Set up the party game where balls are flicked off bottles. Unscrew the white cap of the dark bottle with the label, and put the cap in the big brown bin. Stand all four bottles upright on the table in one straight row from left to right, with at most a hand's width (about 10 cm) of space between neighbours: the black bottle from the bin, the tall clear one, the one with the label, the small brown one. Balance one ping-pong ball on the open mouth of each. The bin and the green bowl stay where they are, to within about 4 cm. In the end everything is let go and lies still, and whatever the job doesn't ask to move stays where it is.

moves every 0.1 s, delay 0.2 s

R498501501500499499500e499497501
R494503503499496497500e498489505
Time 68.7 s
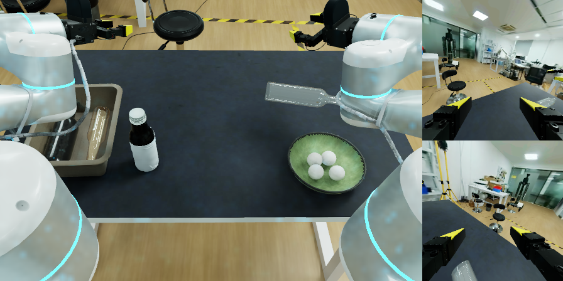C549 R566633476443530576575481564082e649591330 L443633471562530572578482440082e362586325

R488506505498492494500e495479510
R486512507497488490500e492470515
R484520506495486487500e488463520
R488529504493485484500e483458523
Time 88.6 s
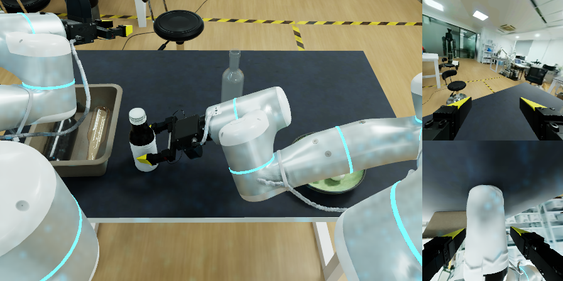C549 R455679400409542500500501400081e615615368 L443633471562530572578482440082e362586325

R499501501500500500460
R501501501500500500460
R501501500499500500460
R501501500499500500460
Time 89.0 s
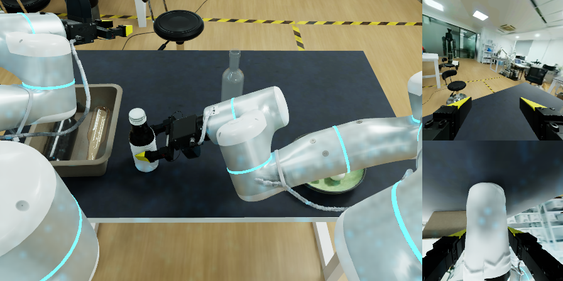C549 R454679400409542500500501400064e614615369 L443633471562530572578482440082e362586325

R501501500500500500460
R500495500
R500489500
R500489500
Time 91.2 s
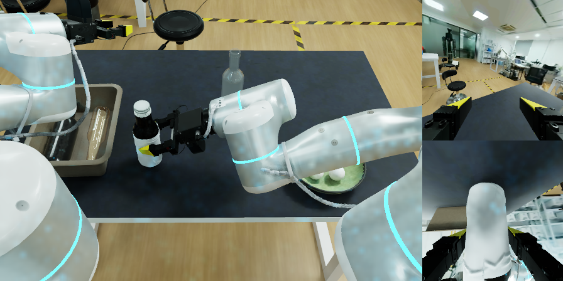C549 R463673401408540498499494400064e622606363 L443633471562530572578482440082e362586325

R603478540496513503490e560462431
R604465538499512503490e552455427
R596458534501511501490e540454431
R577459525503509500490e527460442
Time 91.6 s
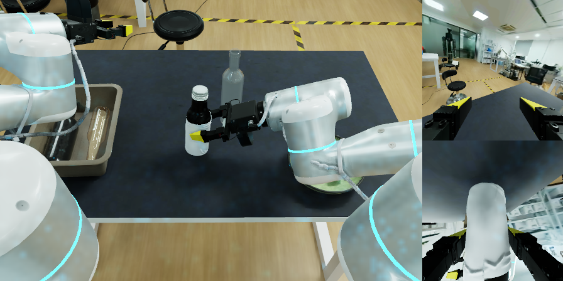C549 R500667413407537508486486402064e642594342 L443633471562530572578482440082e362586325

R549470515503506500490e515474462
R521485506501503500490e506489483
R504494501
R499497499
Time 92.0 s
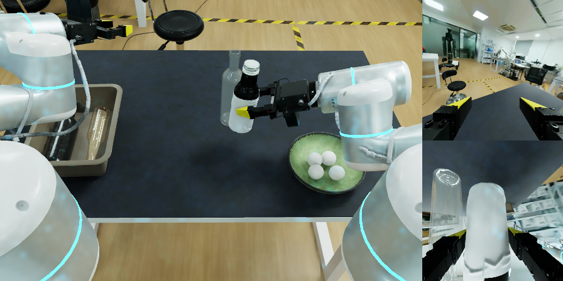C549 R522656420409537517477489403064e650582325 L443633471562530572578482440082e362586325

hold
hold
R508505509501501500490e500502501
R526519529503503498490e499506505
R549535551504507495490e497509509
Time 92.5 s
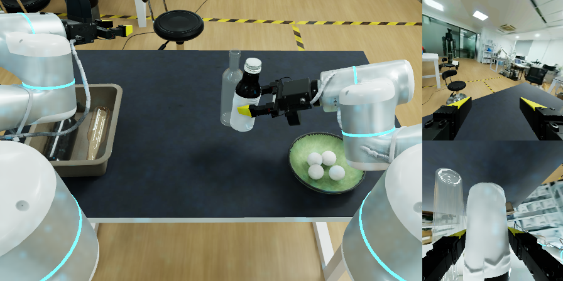C549 R522656420408536517478490403064e650582325 L443633471562530572578482440082e362586325

R564543562505509494490e496510512
R563540557504508494490e496509512
R546528539503506495490e497507509
R521513518501503498490e498503504
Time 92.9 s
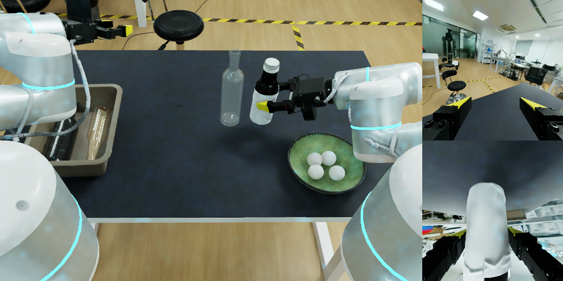C549 R543670441413541528468498405064e649585328 L443633471562530572578482440082e362586325

R504504504
hold
hold
hold
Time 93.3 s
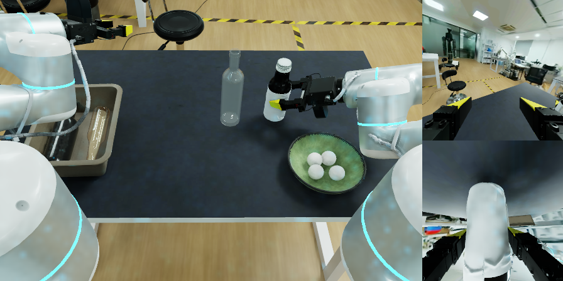C549 R548672445415542531466500406064e649586329 L443633471562530572578482440082e362586325

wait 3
R500503500
R500505500
R500506499
R500505499
R500505500
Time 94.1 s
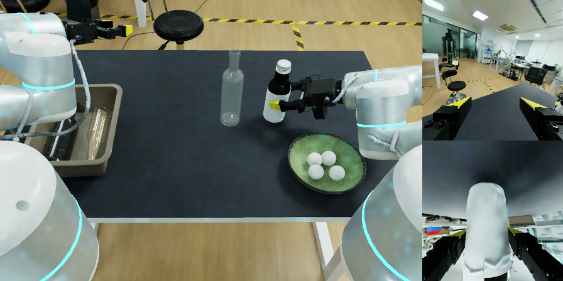C549 R548674445414542531466499406064e649587330 L443633471562530572578482440082e362586325

R501505501
R501505500
R501505500
R500505500
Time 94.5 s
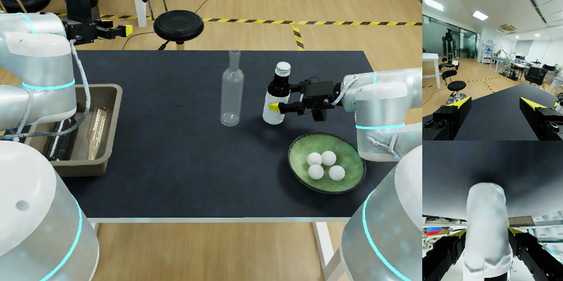C549 R548676445414542531466499406064e648588330 L443633471562530572578482440082e362586325

R500504500
R500503500
R501503500
R501504501
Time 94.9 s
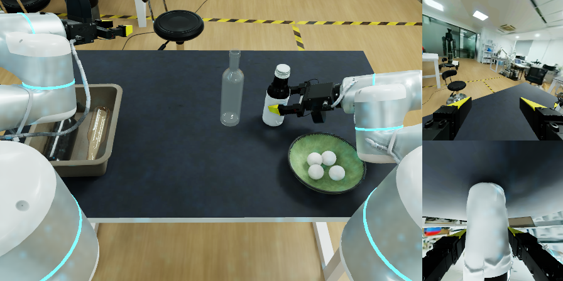C549 R548677445414542531466499406064e648589330 L443633471562530572578482440082e362586325

R501505501
R500504500
R501503499
R502503499
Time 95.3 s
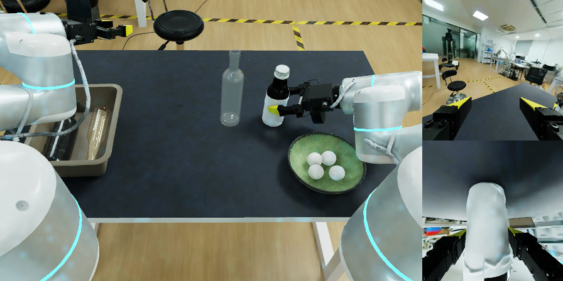C549 R548678445414541531466500406064e648590331 L443633471562530572578482440082e362586325

R502503499
R502503499
R502503499
R502503499
R502503499
R502503499
R502503499
R502503499
R502503499
R502503499
R502503499 L500499500501501501500e500499500
R502503499 L502497501504504504500e500497500
R502503499 L503495501507509508500e500493500
R502503499 L503494502510513513500e500490500
R502503499 L499496501512516517500e501487499
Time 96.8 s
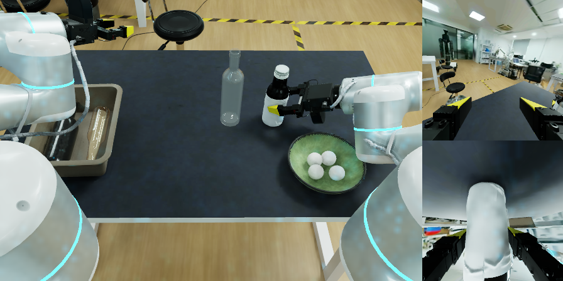C549 R548678445414541531466500406064e648590331 L445632471566530569574490433082e362585325

R502503499 L497501498513519519500e501485499
R502503499 L494508494513521522500e501484499
R502503499 L489514490512523524500e502482499
R502503499 L483521486511524524500e502481499
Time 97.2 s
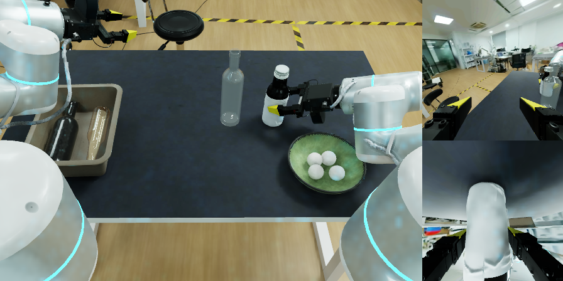C549 R548678445414541531466500406064e648590331 L449632468576537553548522415082e362579325

R502503499 L475526483509524524500e502481499
R502503499 L470531478506525524500e503482499
R502503499 L462533475504524523500e503482499
R502503499 L456531475502522521500e503483499
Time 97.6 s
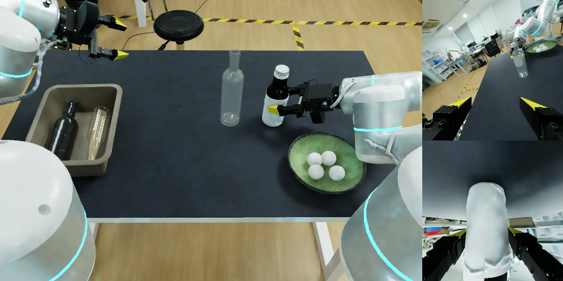C549 R548678445414541531466500406064e648590331 L444643457576559528499544410082e363572325

R502503499 L454529474500520518500e503485499
R502503499 L455524476498517515500e503487499
R502503499 L459520479497513513500e503489500
R502503499 L467513485498509509500e502491500
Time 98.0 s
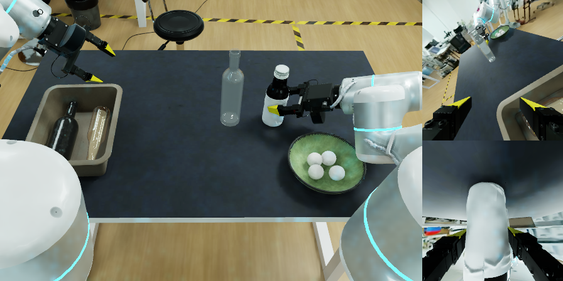C549 R548678445414541531466500406064e648590331 L429655445563577505459539418082e364566325

R502503499 L479507491499505505500e501495500
R502503499 L490503497499502503500e500498500
R502503499 L496501499
R502503499
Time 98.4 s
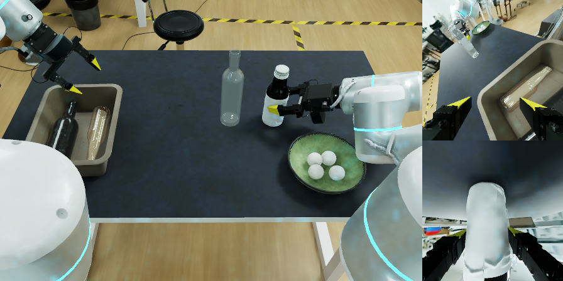C549 R548678445414541531466500406064e648590331 L420659440556583497448533421082e365564324

R502503499
R502503499
R502503499
R502503499
R502503499
R502503499
R502503499
R502503499
R502503499
R502503499
R502503499
R502503499 L503503496499503502500e501500503
R502503499 L508512486497513507500e506497512
R502503499 L513521474493525513500e513492525
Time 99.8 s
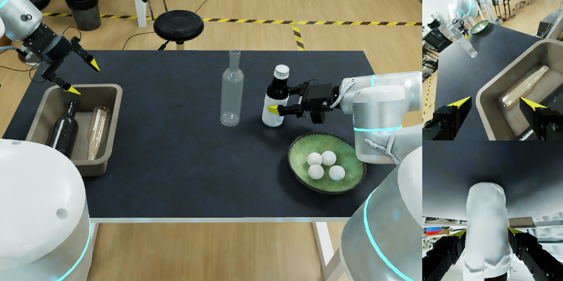C549 R548678445414541531466500406064e648590331 L419660440555584496446531422082e366563327

R502503499 L510526466489533518500e520489537
R502503499 L501525464486537522500e526489544
R502503499 L488519466483537524500e530490546
R502503499 L479510474482533523500e532492545
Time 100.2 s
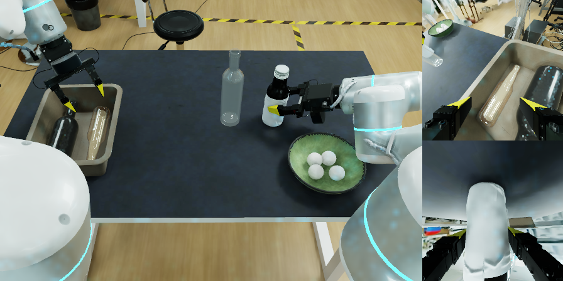C549 R548678445414541531466500406064e648590331 L418670423522590463412502452082e372560336

R502503499 L476501484484527521500e530494540
R502503499 L480496492487519517500e526496531
R502503499 L490495498492511511500e517498520
R502503499 L498498502497504504500e508500509
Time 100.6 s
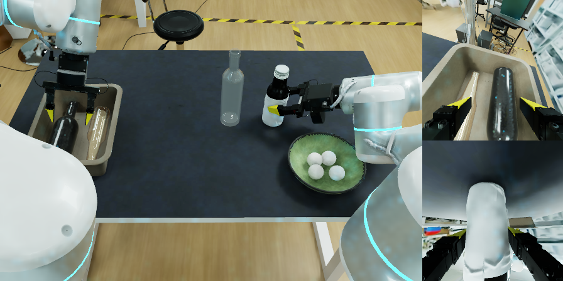C549 R548678445414541531466500406064e648590331 L406672413476578442406466493082e382557350

R502503499 L502500502
R502503499
R502503499
R502503499
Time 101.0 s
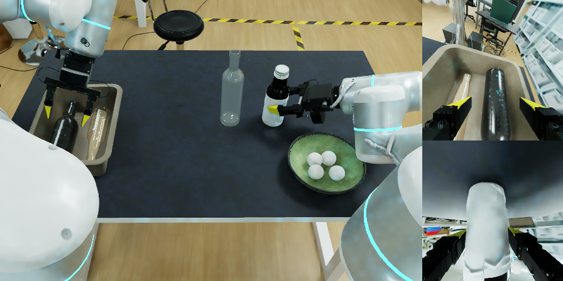C549 R548678445414541531466500406064e648590331 L405671414471576441407462497082e385557353

R502503499
R502503499
R502503499
R502503499
R502503499
R502503499
R502503499
R502503499
R502503499
R502503499 L497504498500500498500
R502503499 L495509496501500496500
R502503499 L492512495501499496500
R502503499 L491512494500499497500
R502503499 L493513496
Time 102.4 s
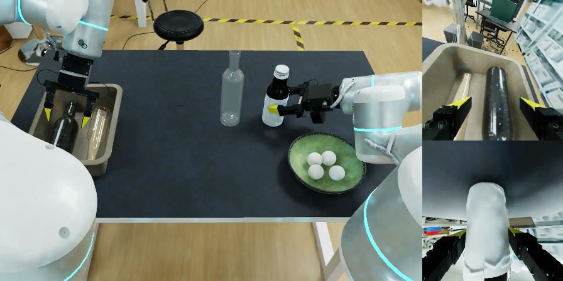C549 R548678445414541531466500406064e648590331 L404674413474577442406467497082e383559352

R502503499 L493513498500500499500
R502503499 L494513499
R502503499 L494514500
R502503499 L495514500
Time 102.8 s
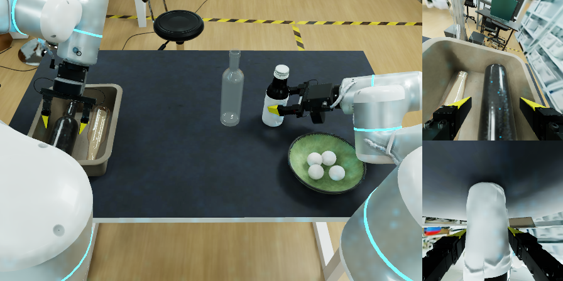C549 R548678445414541531466500406064e648590331 L402679412476578442405469497082e381562351

R502503499 L495514500
R502503499 L495514500
R502503499 L495514500
R502503499 L496510500
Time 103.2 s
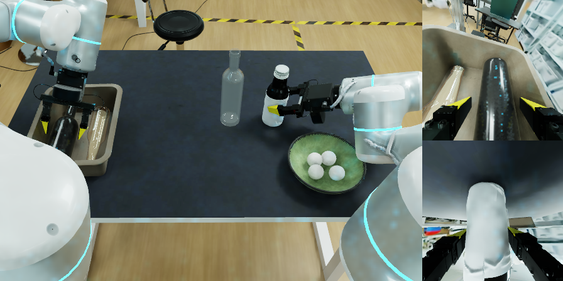C549 R548678445414541531466500406064e648590331 L400685412476578442405469497082e380564351

R502503499 L496507500
R502503499 L497504501500500500460
R502503499 L497503500500500500460
R501503499 L500501500501500500460
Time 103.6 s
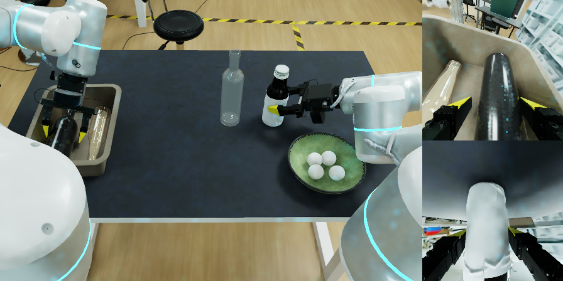C549 R548678445414541531466500406064e648590331 L399687412476577441405469497069e380566352

R501503499 L501501500501500500460
R502503499 L500501500500500500460
R502503499 L501495501
R501503499 L502489501
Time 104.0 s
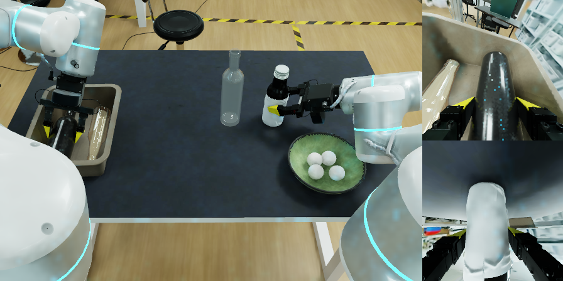C549 R548678445414541531466500406064e648590331 L399687412476578442405469497069e380566352

R501503499 L503490501
R502503499 L504489501
R502503499 L503487500
R501503499 L502489502
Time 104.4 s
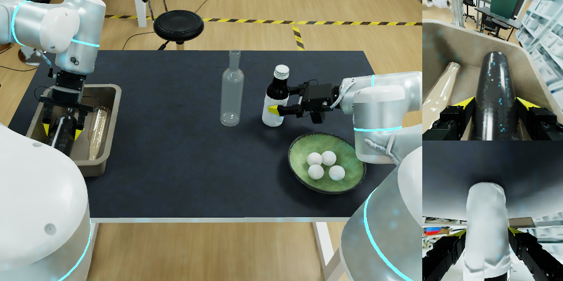C549 R548678445414541531466500406064e648590331 L399684412476577441405468497069e380564351

R501503499 L503489502
R502503499 L503486500
R502503499 L503489501
R501503499 L503488501
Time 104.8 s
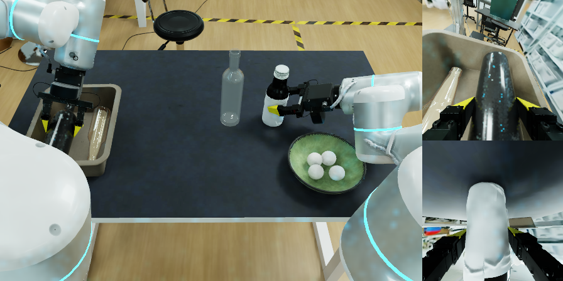C549 R548678445414541531466500406064e648590331 L400680412476577441405468497069e381562351

R501503499 L503486500
R502503499 L503489502
R502503499 L502495502
R501503499 L501498500
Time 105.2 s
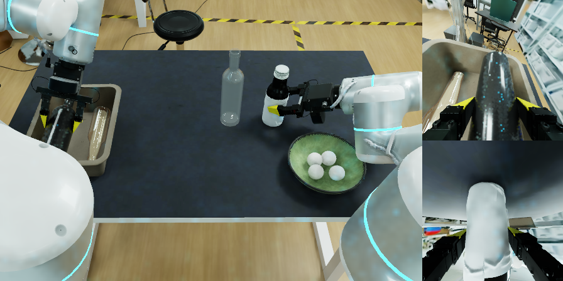C549 R548678445414541531466500406064e648590331 L400676412476577441405468497069e381560350

R501503499 L501498500
R502503499 L501498500
R502503499
R501503499
R501503499
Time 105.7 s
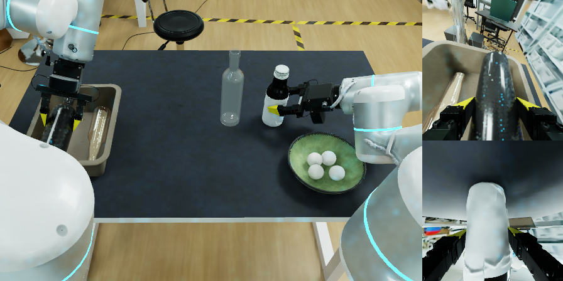C549 R548678445414541531466500406064e648590331 L401675412476578441405469497069e381559350

R502503499
R502503499
R501503499
R501503499
R502503499
R502503499
R501503499 L503498502501500501490e500498500
R501503499 L510491506504501505490e503494500
R502503499 L520482511509502510490e506487501
R502503499 L534473516513504512490e510481502
R501503499 L544466519517506514490e514478504
R501503499 L550462521520508515490e516476504
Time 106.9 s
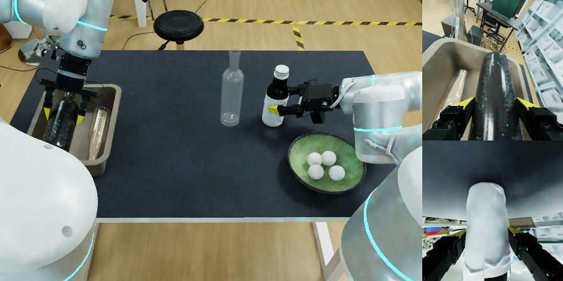C549 R548678445414541531466500406064e648590331 L406669416465579450411456492069e383554350

R502503499 L556459521523509515490e518474505
R502503499 L559458520526509514490e520474505
R501503499 L559460517526510512490e520476504
R501503499 L556464512525511509490e519478503
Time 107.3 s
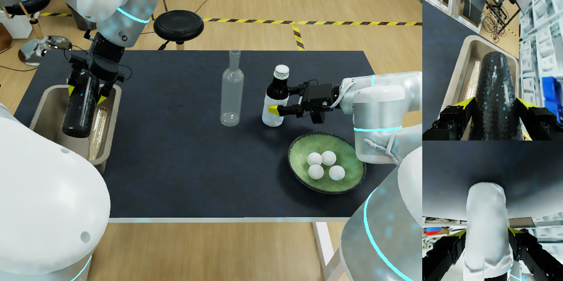C549 R548678445414541531466500406064e648590331 L424653424443580481423440479069e390545351

R502503499 L550469509521510506490e516482502
R502503499 L538476505516508504490e513486502
R501503499 L524485503510505502490e508492501
R501503499 L511494501504503501490e503497500
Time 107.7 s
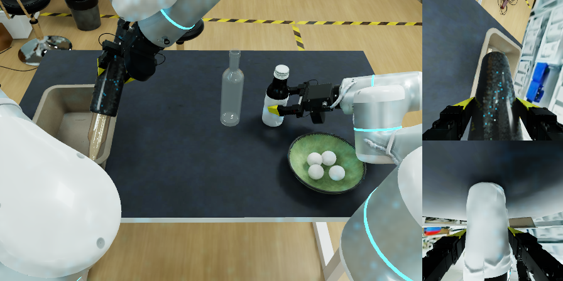C549 R548678445414541531466500406064e648590331 L442641429434574512426440468069e396538352

R502503499 L502498501
R502503499
R501503499
R501503499
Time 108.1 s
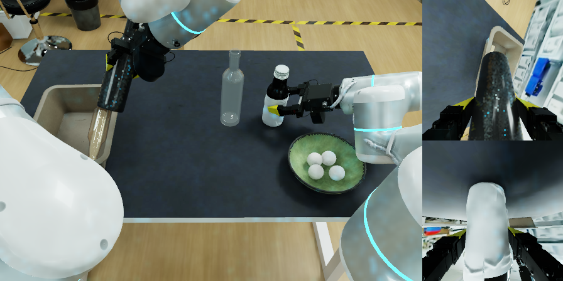C549 R548678445414541531466500406064e648590331 L445639429434573517426441468069e398536353

R502503499
R502503499
R501503499
R501503499
R502503499
R502503499
R501503499
R501503499
R502503499
R502503499 L502502503502500500490e502500502
R501503499 L507506510507500500490e505501505
R501503499 L514513516513502500490e510501510
R502503499 L523521520518504499490e515502515
R502503499 L531527521520506498490e519503518
R501503499 L539531520521508495490e523504521
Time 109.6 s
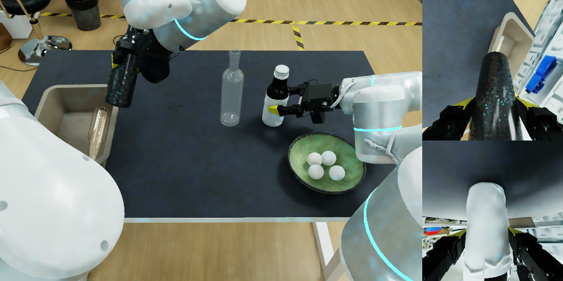C549 R548678445414541531466500406064e648590331 L450642437436570532425451457069e401536356

R501503499 L546534516520510492490e524505521
R502503499 L548536509518511491490e524507521
R502503499 L549536502515512490490e524508520
R501503499 L548536494511512489490e522508518
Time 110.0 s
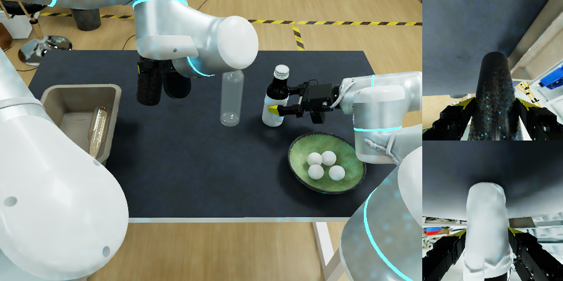C549 R548678445414541531466500406064e648590331 L467652447450561562415478452069e409538362

R501503499 L541533490507511490490e519507515
R502503499 L531527489504509492490e515506512
R502503499 L518518491502505496490e510504508
R501503499 L507509495e505503504
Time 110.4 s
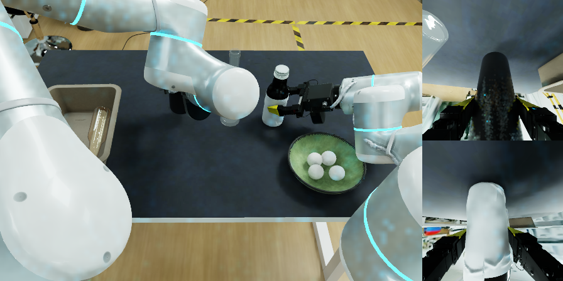C549 R548678445414541531466500406064e648590331 L484663446470557576407499464069e416540368

R501503499 L502504498
R502503499
R502503499
R501503499
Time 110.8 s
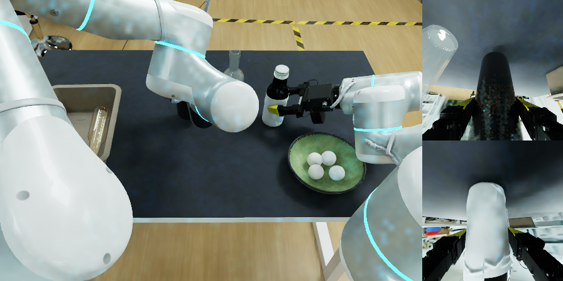C549 R548678445414541531466500406064e648590331 L486666444472557577406500466069e418541369

R501503499
R502503499
R502503499
R501503499
R501503499
R502503499
R502503499
R501503499
R501503499
R502503499 L500504500
R502503499 L500509500
R501503499 L500511499
R501503499 L500511499
R502503499 L500509500
R502503499 L500508500
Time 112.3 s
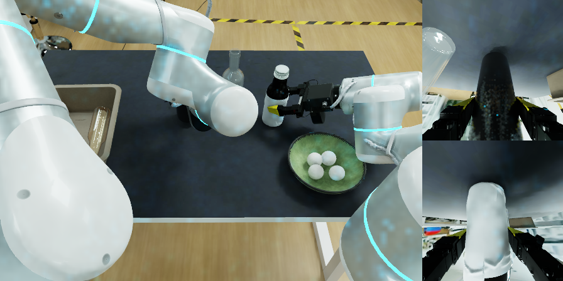C549 R548678445414541531466500406064e648590331 L486669444472557577406500466069e419542371

R501503499 L501504500499500499514
R501503499 L501502500499500499514
R502503499 L500500501500500500511
R502503499
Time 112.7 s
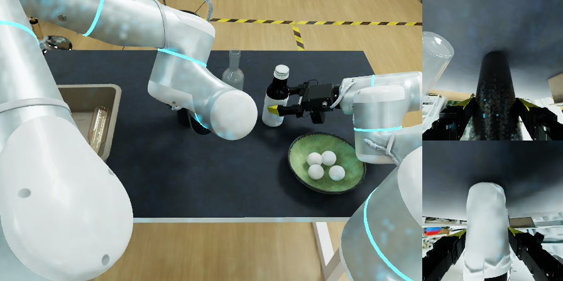C549 R548678445414541531466500406064e648590331 L486671444472558577406500466080e420543371

R502503499
R501503499
R501503499
R502503499 L501500496
R502503499 L503499492
R501503499 L505499489
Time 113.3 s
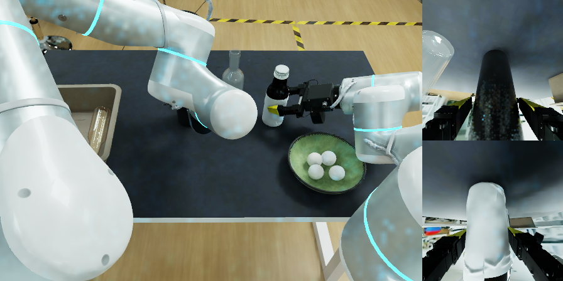C549 R548678445414541531466500406064e648590331 L485671444472558577406499466081e420543371

R501503499 L506498490
R502503499 L505498491
R502503499 L505498492
R501503499 L504498494
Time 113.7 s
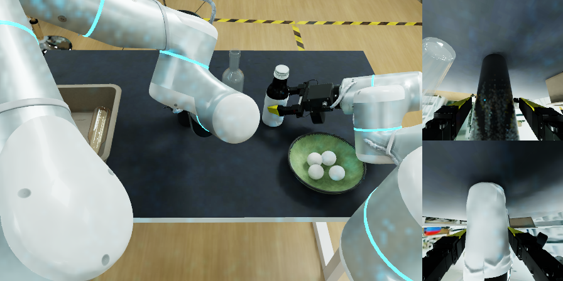C549 R548678445414541531466500406064e648590331 L487671441471558576406499466081e420543371

R501503499 L504494493
R502503499 L504489492
R502503499 L505486491
R502503499 L506486492
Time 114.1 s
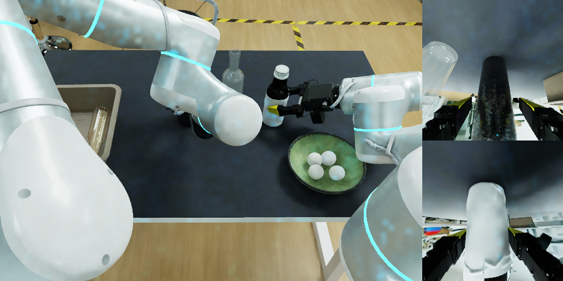C549 R548678445414541531466500406064e648590331 L487669438471558576406499465081e419542371

R502503499 L504491495
R501503499 L503496498
R501503499 L501498499
R502503499 L502499499
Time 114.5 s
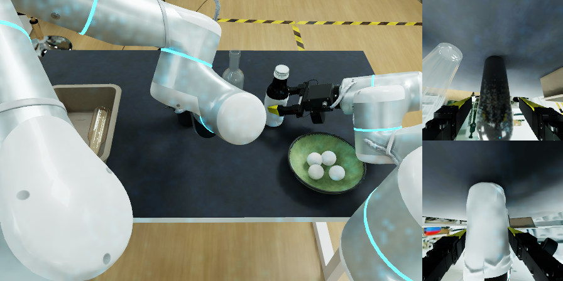C549 R548678445414541531466500406064e648590331 L488666436472558576406499466081e418541369

R502503499 L502499499
R502503499
R502503499
R501503499
R501503499
R502503499
R502503499
R502503499
R502503499
R502503499 L506492498499499499500e498500499
R501503499 L521471491496496499500e493501498
R501503499 L538446482492495498500e489502497
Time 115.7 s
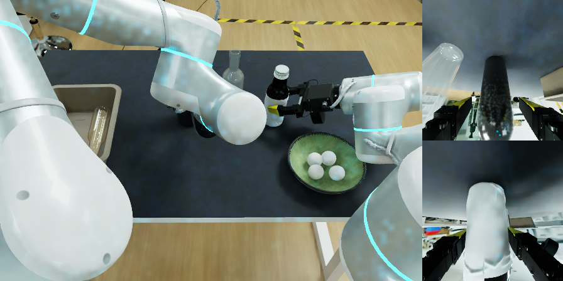C549 R548678445414541531466500406064e648590331 L489665435471559576406499465081e417541369

R502503499 L548430474490498496500e486502495
R502503499 L541430471491500496500e486502494
R502503499 L527449479494501496500e490501496
R501503499 L514476492498501497500e496500498
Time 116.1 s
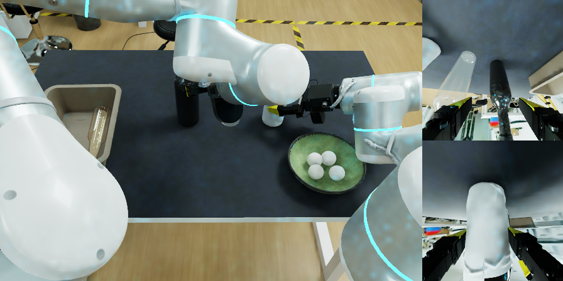C549 R548678445414541531466500406064e648590331 L502643423467570563408493460081e413542368

R501503499 L503493500
R502503499
R502503499
R502503499
